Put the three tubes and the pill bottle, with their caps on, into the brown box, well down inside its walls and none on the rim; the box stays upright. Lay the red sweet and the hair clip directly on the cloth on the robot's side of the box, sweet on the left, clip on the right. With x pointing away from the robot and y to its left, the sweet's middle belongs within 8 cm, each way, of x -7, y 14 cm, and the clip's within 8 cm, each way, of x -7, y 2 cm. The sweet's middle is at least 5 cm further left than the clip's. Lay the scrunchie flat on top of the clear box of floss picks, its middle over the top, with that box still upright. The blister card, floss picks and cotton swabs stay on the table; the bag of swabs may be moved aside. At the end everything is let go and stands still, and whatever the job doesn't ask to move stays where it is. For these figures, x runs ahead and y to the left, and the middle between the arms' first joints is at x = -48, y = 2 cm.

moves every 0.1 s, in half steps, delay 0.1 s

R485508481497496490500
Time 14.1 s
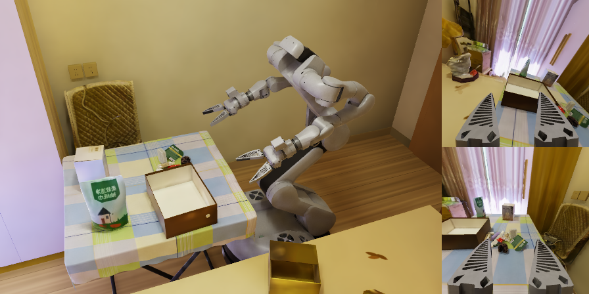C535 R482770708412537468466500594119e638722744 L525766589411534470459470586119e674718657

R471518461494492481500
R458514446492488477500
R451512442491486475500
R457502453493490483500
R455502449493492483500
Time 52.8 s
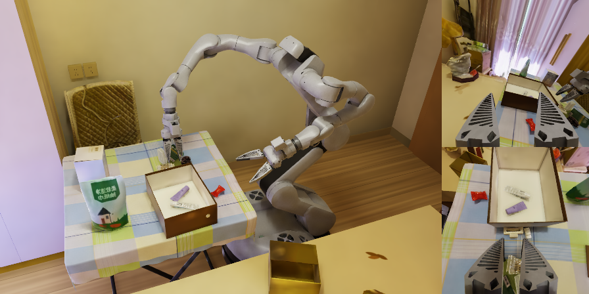C535 R443797649505595469407494464048e487686738 L525766589411534470459470586119e674718657

R499510503
R500508500498496501500
R501510502
R499510503500496500500
R498508501
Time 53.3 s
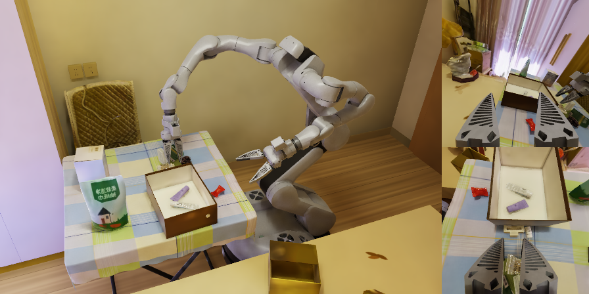C535 R443800651506595469408493461048e487688738 L525766589411534470459470586119e674718657

R501504497
hold
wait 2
R504524491
R503542485
R505544484
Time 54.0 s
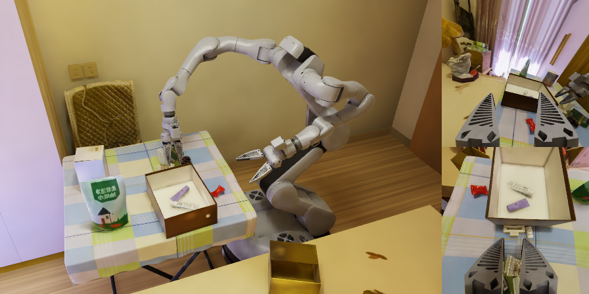C535 R443804650506595470409493460048e487690737 L525766589411534470459470586119e674718657

R504528486
R502522487
R499520487
R500518488
R501514490
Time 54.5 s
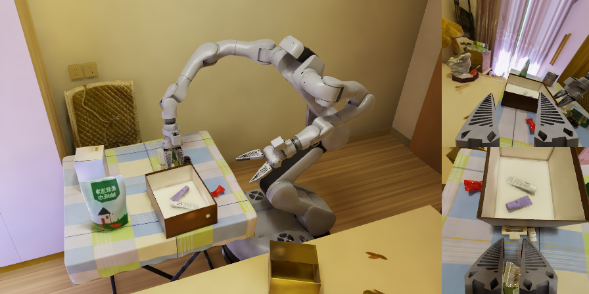C535 R443811648507595470409494460048e487695734 L525766589411534470459470586119e674718657

R500510491
R500506491
R498506492
R498506492
R500506491
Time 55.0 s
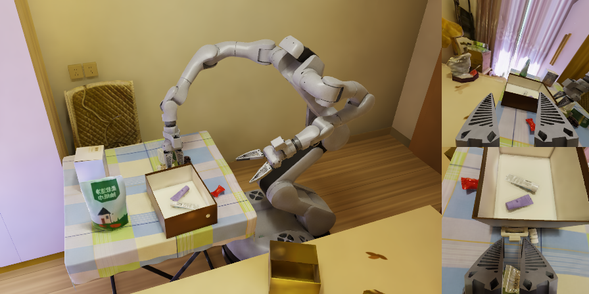C535 R444814647507595470409494460048e487697732 L525766589411534470459470586119e674718657

R500506491
R498504492
R498500492498500501495
R499498494498500501495
R500496496498500501490
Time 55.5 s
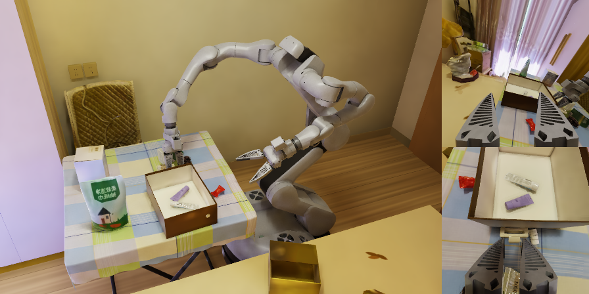C535 R444816646507595470409493460045e487698732 L525766589411534470459470586119e674718657

R500496496498500501490
R498496497498500501490
R498496497500500500490
R499498498500500500490
R499498498500500500490
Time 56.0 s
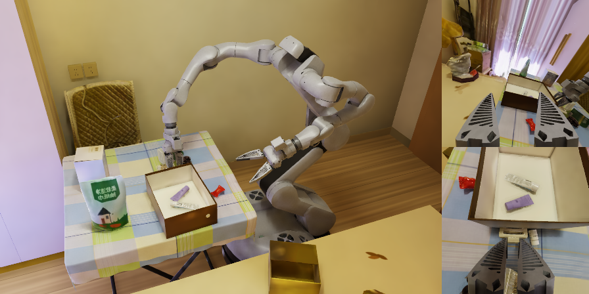C535 R444816646506595469409493460031e487698732 L525766589411534470459470586119e674718657

R499498498500500500495
R499498498500500500495
R499498498500500500495
R497500499500500500505
R498500501
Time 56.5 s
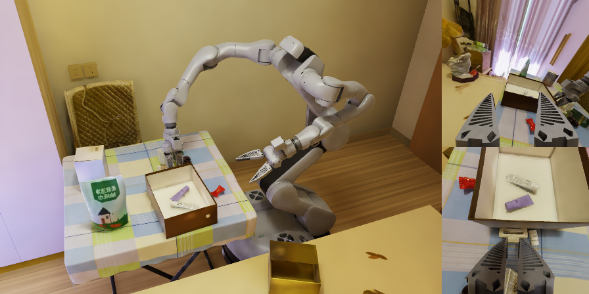C535 R444816646506595469409493460031e487698732 L525766589411534470459470586119e674718657

hold
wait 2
R500482512
R498464522
R511462540
R529470552
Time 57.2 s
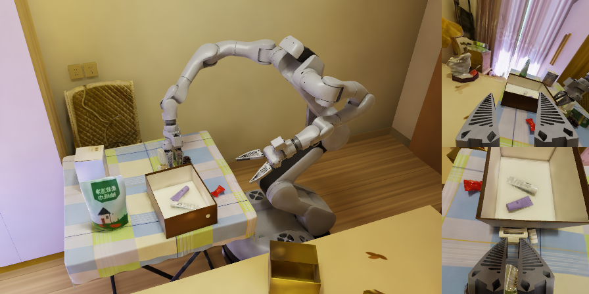C535 R445811648507595469409493459031e487695735 L525766589411534470459470586119e674718657

R526478545
R532482537
R548486537
R553488537e518490561
R554488531e521496557
